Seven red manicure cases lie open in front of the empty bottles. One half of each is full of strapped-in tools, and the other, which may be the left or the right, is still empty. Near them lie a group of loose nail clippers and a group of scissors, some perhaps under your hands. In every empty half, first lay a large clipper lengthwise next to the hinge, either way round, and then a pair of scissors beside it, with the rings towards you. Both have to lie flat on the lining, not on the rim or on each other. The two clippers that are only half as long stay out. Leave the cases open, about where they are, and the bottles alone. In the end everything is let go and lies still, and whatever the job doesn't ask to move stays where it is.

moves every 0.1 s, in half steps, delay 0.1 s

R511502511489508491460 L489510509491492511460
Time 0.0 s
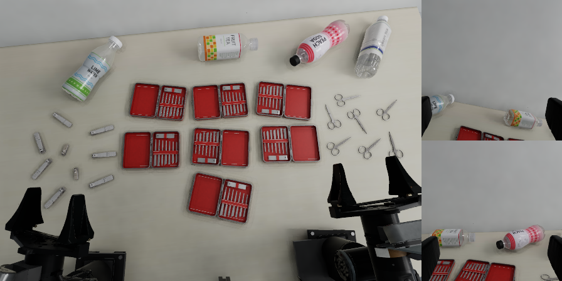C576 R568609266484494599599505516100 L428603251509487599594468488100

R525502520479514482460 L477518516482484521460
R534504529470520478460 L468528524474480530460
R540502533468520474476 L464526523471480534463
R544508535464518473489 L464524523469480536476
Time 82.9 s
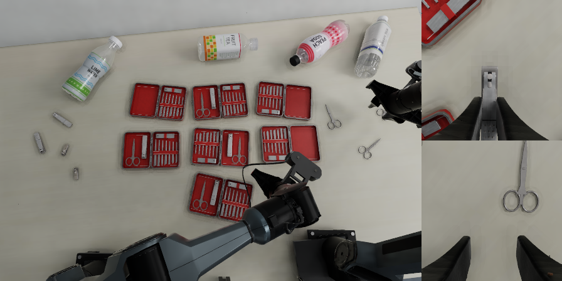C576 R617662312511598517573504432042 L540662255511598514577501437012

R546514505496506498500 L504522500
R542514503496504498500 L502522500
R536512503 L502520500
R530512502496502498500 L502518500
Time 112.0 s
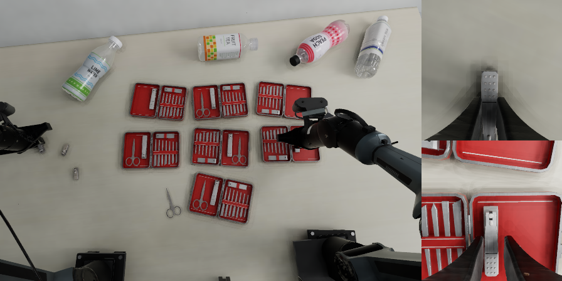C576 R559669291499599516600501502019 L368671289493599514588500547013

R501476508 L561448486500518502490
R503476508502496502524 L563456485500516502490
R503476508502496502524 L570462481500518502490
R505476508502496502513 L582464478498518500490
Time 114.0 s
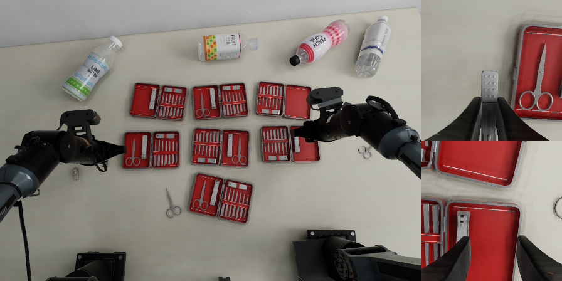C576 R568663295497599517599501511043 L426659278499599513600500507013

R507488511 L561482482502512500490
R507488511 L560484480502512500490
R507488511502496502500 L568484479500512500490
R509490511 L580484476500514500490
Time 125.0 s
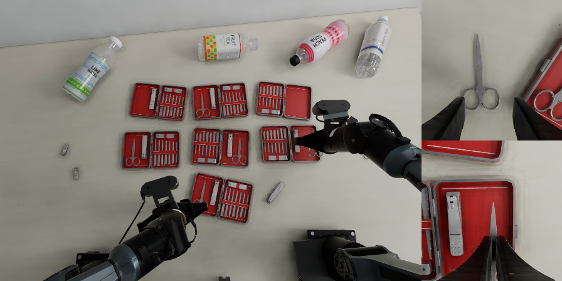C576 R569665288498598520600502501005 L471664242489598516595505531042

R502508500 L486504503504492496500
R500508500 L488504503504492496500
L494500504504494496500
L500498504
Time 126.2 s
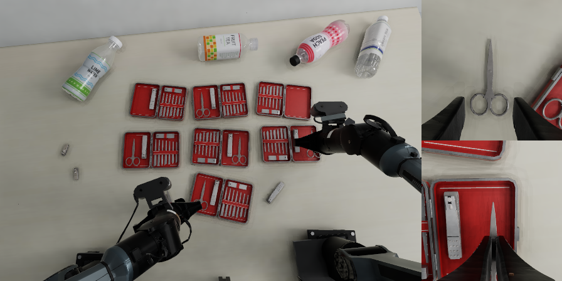C576 R569667288498598520600501501005 L469665242490598518593503536042

hold
R494510504
R486522505
R488526503
R492530499
R498524498
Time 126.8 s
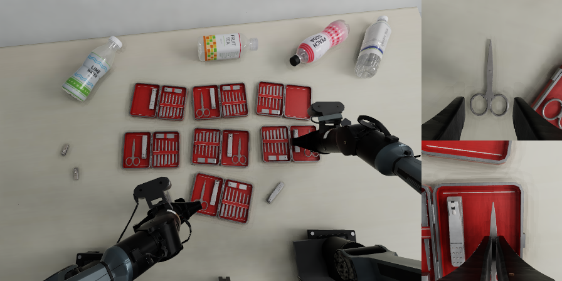C576 R567670289498598521600502501005 L469665242490598518593503536042

R498518498
R498514498
R498510496
R498510496
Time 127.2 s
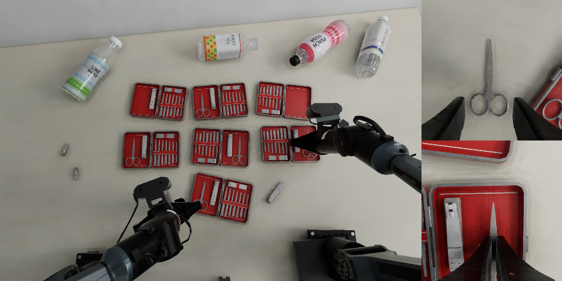C576 R567671289498598521600502501005 L469665242490598518593503536042

R498508496
R498508496
R498508496
R498508496
R500506498
hold
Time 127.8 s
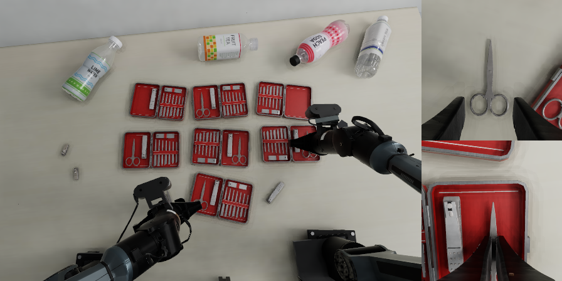C576 R567672289498598521600502501005 L469665242490598518593503536042

hold
R500500500500498500514
R500500500500498500512
R500500500500500500508
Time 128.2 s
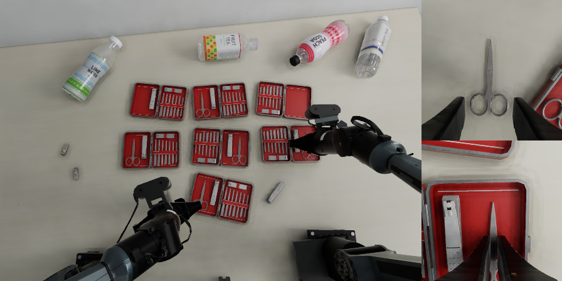C576 R567672289498598520600501501016 L469665242490598518593503536042

hold
hold
hold
R500482500 L495518516498502500481
R500466500 L488536533498502500481
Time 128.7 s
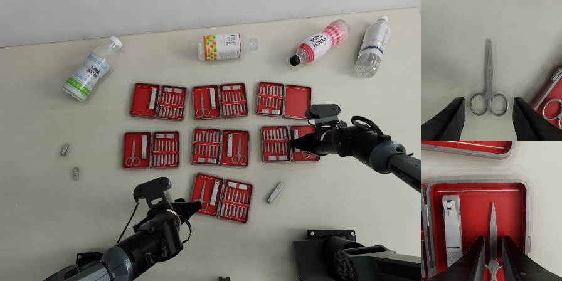C576 R567672289498598520600501501016 L469665242490598518593503536037

R485450481500512502500 L488540531500502500491
R470440466498524502500 L491536517
R465444457498532502500 L495528508
R460462441496534500513 L498522502
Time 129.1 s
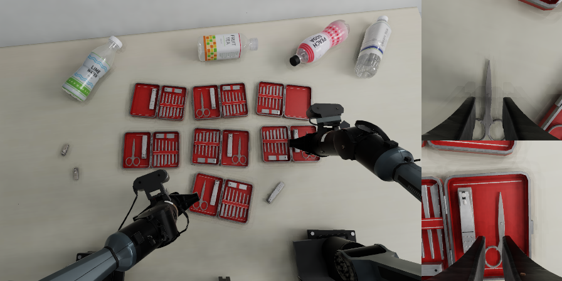C576 R563664285499598521600503493016 L467670247492598518594501535023

R457474429496534500513 L498518500
R455482425494534500507 L496516500
R455490423496536500500 L496516498
R455494425496536500500 L496514498
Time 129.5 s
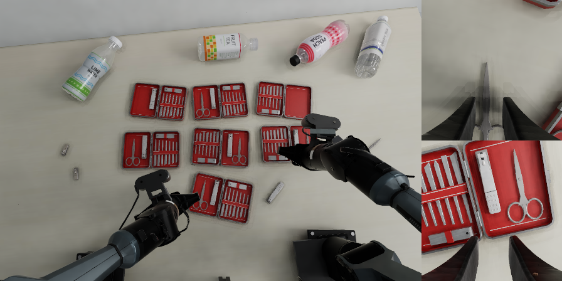C576 R555661274502598519597503475028 L467672247492598519594501535023

R457498425496536498500 L496514498
R457500425496536498500 L496512498
R459504425498536498500 L496512498
R463506431498534498500 L496512498
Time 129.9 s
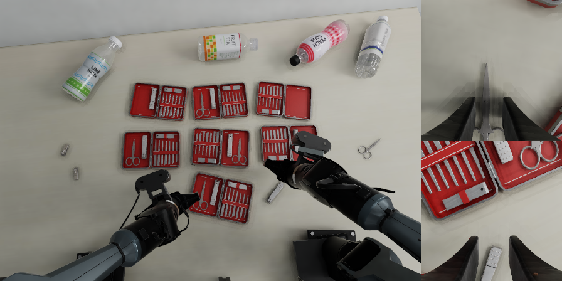C576 R547661264504598518592503460028 L467672247492598519594501535023

R478504450498526498500 L496510498
R483506461498524496500 L496510496
R486510465498520496500 L496510496
R488514465498518494500 L496510496
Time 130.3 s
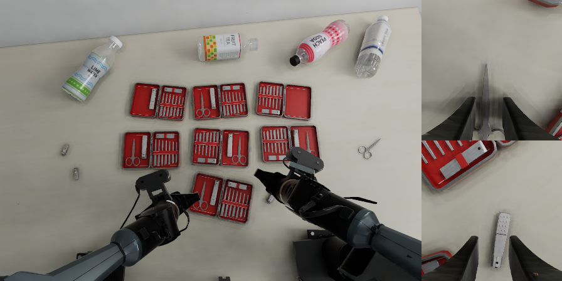C576 R540662256506598517584504447028 L467673247492598519594501535023

R492512469498516494500 L496508498
R496510476498512494500 L496508498
R499508480498510496500 L496508498
R501508482498510496500 L498510496
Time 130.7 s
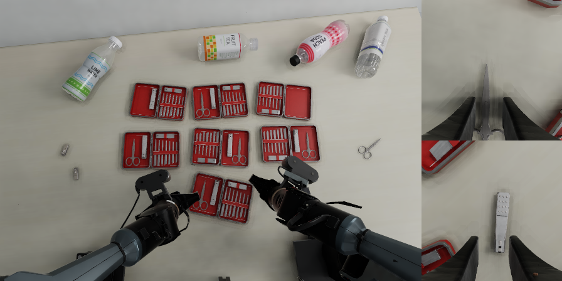C576 R538664252507598516580504440028 L467673247492598519593501536023

R499508482498510496500 L498510496
R499508482500510496500 L496510498
R499508484500508496500 L496510498
R503506490500504496500 L496510498
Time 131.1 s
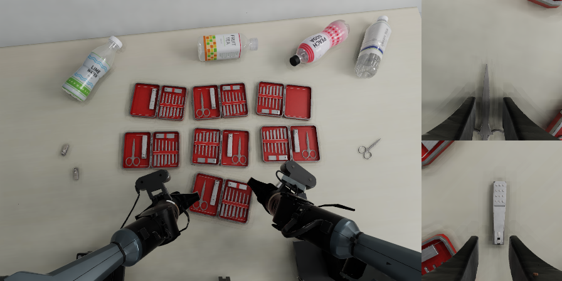C576 R536665249508598515578503437028 L467673247492598519593501536023

R504504494 L498510496
R506502498 L498510496
R506502498 L496510496
R506502498 L496510498
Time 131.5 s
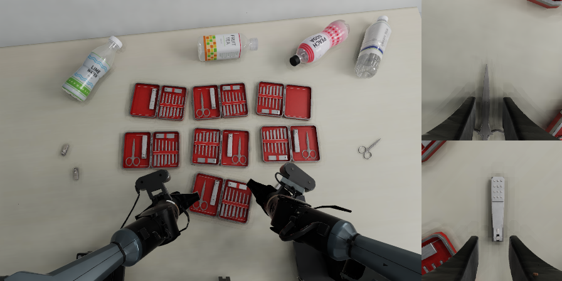C576 R536665249509598515577503436028 L467673247492598519593501536023

R506502498 L496510498
R506500498 L496510496
R506500498 L498510496
R504500498 L498510496
R504500498 L496510498
L496510498
L496510498
L498510496
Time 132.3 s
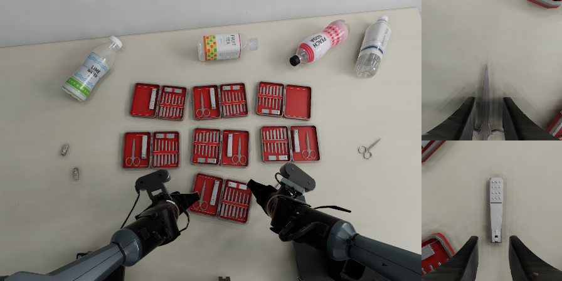C576 R537665249510598515577502437028 L467673247492598519593501536023

L498510496
L498510496
L496510498
R515520517 L496508498
R532538532 L496508498
R528536532 L498508496
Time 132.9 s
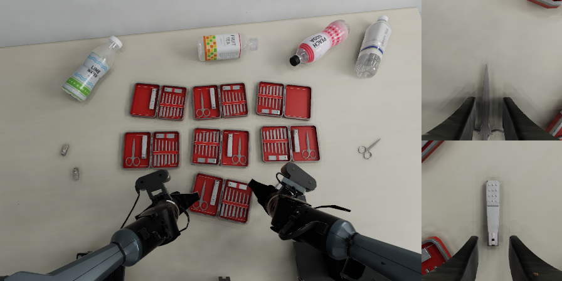C576 R540668250512598514576500435028 L467673247492598519593501536023

R512530525 L498508496
R501526518 L496508496
R499520512 L496508498
R495514508 L496506498
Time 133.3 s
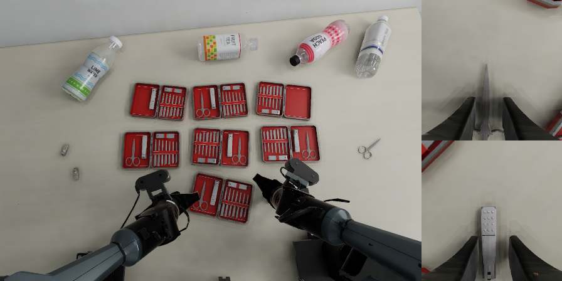C576 R542672253512598515577500436028 L467673247492598519593501536023

R494508506 L496506496
R494506504 L498506496
R496506504 L498506496
R496504504 L496504498
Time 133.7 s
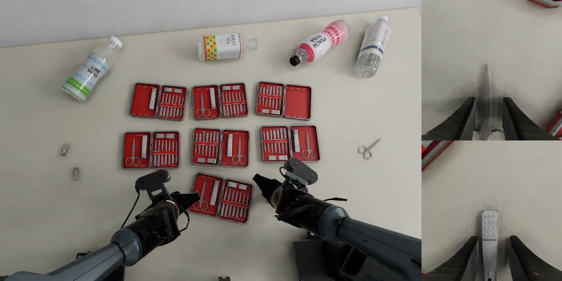C576 R542673253511598515578501437028 L467673247492598519593501536023

R496504504 L496504498
R496504502 L496504498
R496504502500502502481 L498504496498502502477
R498504502500502502481 L498504496498502502477
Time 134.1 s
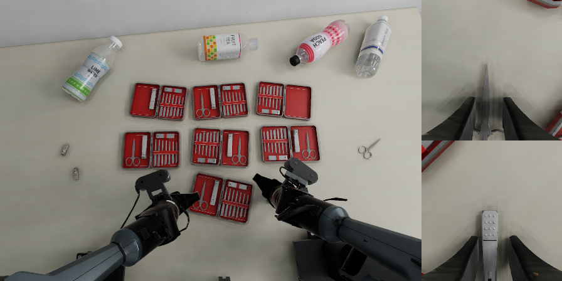C576 R542673253511598515578501437024 L467673247492598519593501536017

R500504500500502502490 L500504498498502502490
L500504498
R502504500 L500504498
R504504498
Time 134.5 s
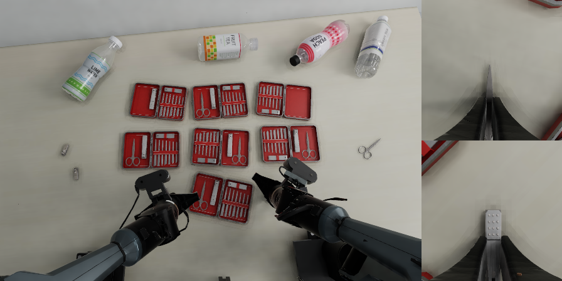C576 R541673253510598516578502437013 L467673247491598519594502535005

R504488498 L500488498
R504472498 L500472498
R505454514498496500488 L497452516498504500496
R506438530498488500488 L494432534500506498496
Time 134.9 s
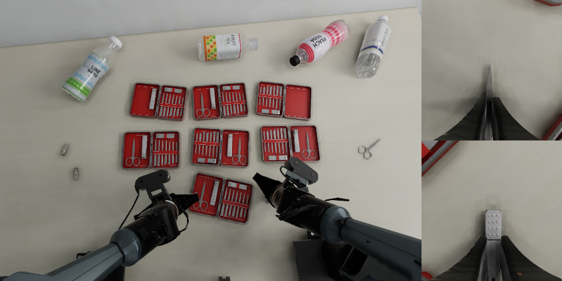C576 R543671253511598515577501437012 L466671247490598517594503533005

R502438552500482502488 L490430555500510498496
R504442562500480502490 L485436565500512498496
R505452571500482504490 L481446571500514498496
R507458573502482504490 L481452575500514498496
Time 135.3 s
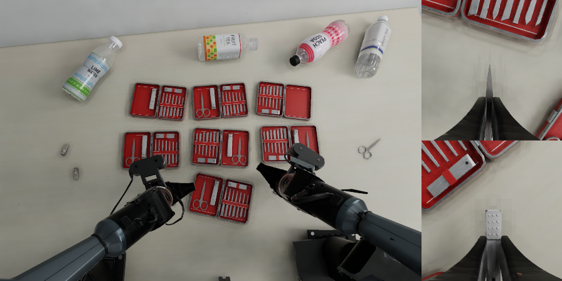C576 R544664262510598514583500444013 L464663257492598517596503528005

R507464575502482504490 L480458579502514498496
R506470577502482502490 L480464579502514498496
R508476577500482502490 L478472579500514500496
R508478579500480502490 L478478579498514500496
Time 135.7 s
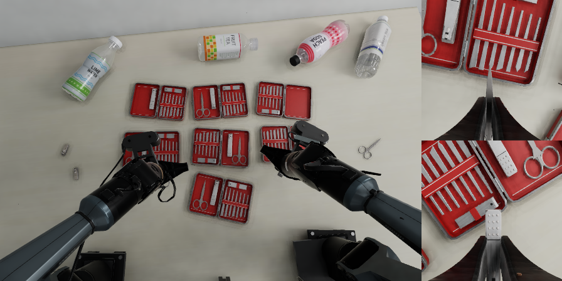C576 R547660274508598516588501452013 L460659270494598518598502520005

R508480579500480502490 L478480579500512500496
R508482579500482502490 L478480581500512498496
R508484581502482502490 L478482581500512498496
R508486581502482502490 L478484581500514498496
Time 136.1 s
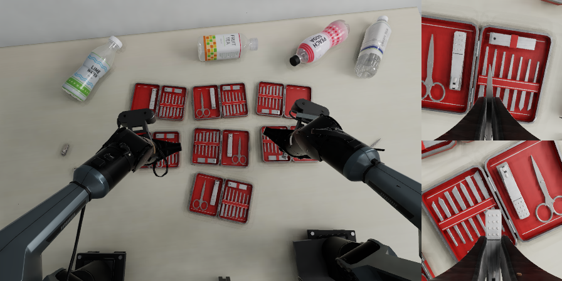C576 R549659287507599515592500461013 L456658283496598518599502514005

R508486581502482502490 L478486581500514500496
R508486581502482502490 L478488581500514500496
R508488581502482502490 L478488581500514498496
R508490581502482502490 L480490581500514498496
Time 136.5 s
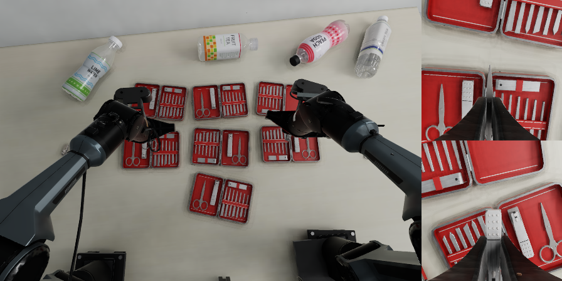C576 R551659299505599515595500469013 L451658296497598517600502506005

R510492581504482502490 L480492581500512498496
R510492581504482504490 L480492581500512498496
R508494581504482504490 L480496579502514498496
R506496577504482502490 L481496575502514498496
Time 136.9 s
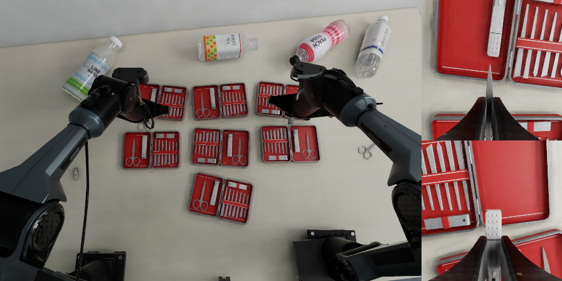C576 R554661312503599516598500479013 L447660309498599516600502499005

R504494556504486502490 L488494553502510498496
R503494548502488502490 L491494543500508498496
R501494542502490502490 L493494540500506498496
R501494542504492502490 L495494538502506498496
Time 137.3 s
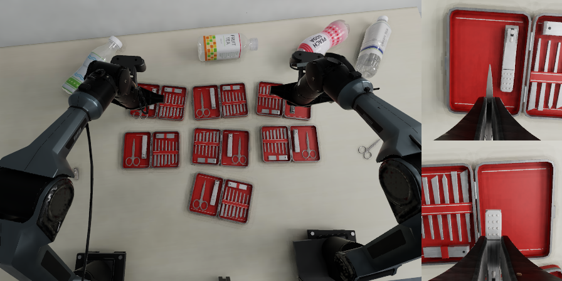C576 R555664319502599515599500486013 L444663318499599516600502494005

R499494538504492502490 L496492532502506498496
R498490532506494504490 L498490526
R498490524504496504490 L499490518
R499494518504498504490 L499494512
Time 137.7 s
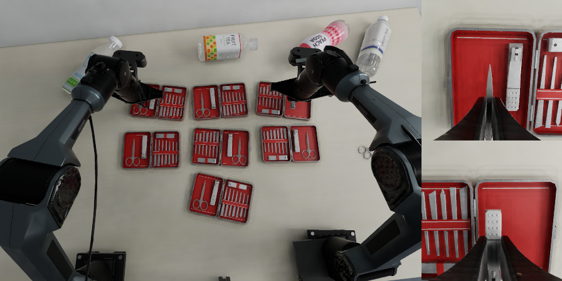C576 R556666323502599514599499489013 L443665321500599516600502491005

R497496516 L501496508
R497498516506500502490 L501498510
R497498518508500503490 L501498512
R497494518508500503490 L501492512506500496496
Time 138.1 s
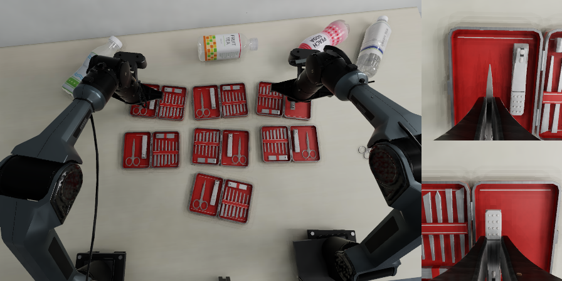C576 R557668323502599514599500489013 L442668321499599514600502491005

R497490514506500502490 L503488512506500496496
R497488512506500502490 L505484510506500496496
R497486512506500502490 L506484506
R497484512506500502490 L506484506
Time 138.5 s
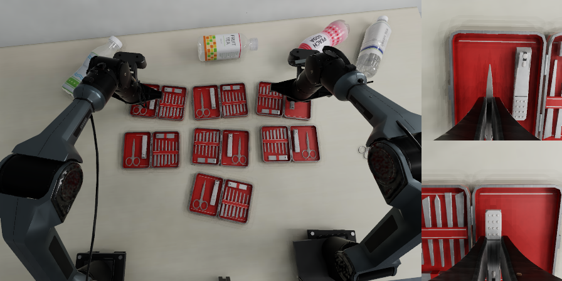C576 R557669323502599514599500489013 L442668322500599515600502491005

R497484512506500502490 L506484506
R495486510506498502490 L504486504
R495486510 L504486504
R497486508 L502488504
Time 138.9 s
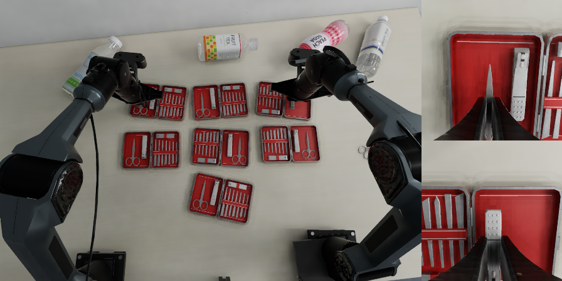C576 R557668324501599515599500490013 L443667322501599516600501491005

R498490506 L502490504
R498494504 L500496502
R500496504
hold
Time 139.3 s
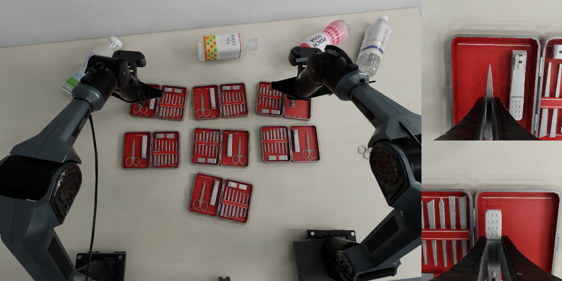C576 R557667324501599516599501490013 L443667322501599516600501491005

hold
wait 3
R500504500 L493510508
R502508500 L487520513
R502512500500502500490 L489524511
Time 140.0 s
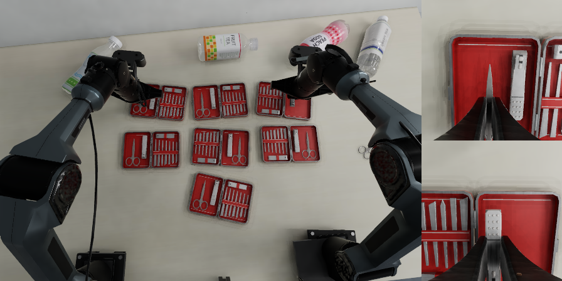C576 R557667325501599517599501490013 L442667323501599517600500491005

R504516500 L493530508
R504520500 L498528504
R504524496 L500524500
R502530494 L500520498
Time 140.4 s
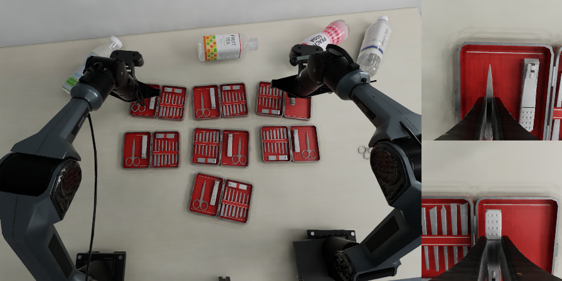C576 R557667326500598519599502489013 L441669324501598518600500491005

R501536492 L500518498
R501534490494502500490 L500520496
R501530488494502500490 L500520496
R501524488494502500490 L500518496
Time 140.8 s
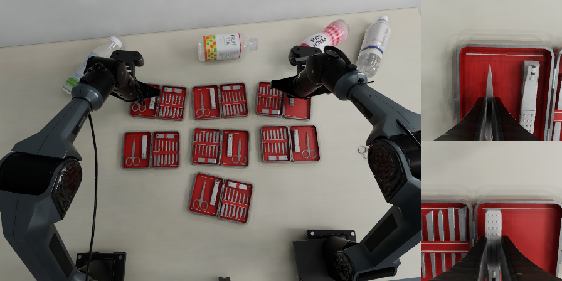C576 R557670327500598518599502490013 L441669325501598518600500491005

R501520488 L500516496
R503520490 L500516496
R503520490 L500516496
R503520488 L500512496
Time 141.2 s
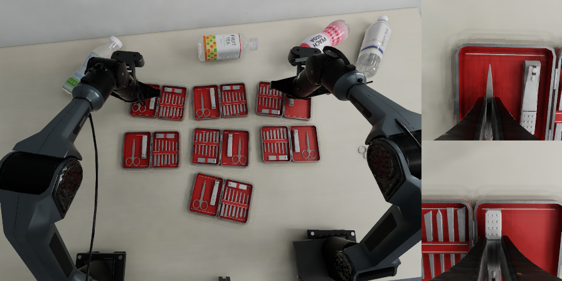C576 R557670327500598518599502489013 L441670324501598517600500491005

R501516490 L500508496
R500510494498502500514 L500502498498500500514
R500504498500502500507 L500502498498500500511
R500500500500502500505 L500502498498500500507
